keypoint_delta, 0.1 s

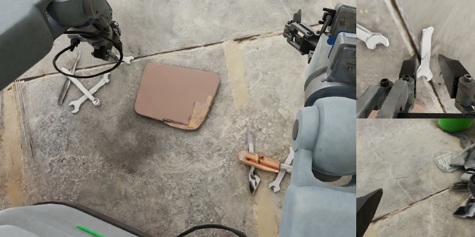R 185 618 296, 19 57 80, 97 1 -23, 101. L -265 838 327, 0 100 0, 25 0 97, 27. Camera 855, -13 97 19, 99 13 0

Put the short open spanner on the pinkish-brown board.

L501503499503500504500500496
